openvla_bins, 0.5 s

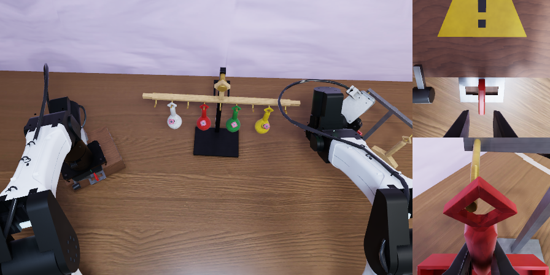R 390 -64 816, 71 -28 65, 63 67 -39, 14. L -301 93 796, -3 46 89, 87 -42 24, 22. Camera 849, 2 -47 -88

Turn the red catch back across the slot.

128 128 128 128 128 128 0 130 126 117 143 122 132 60
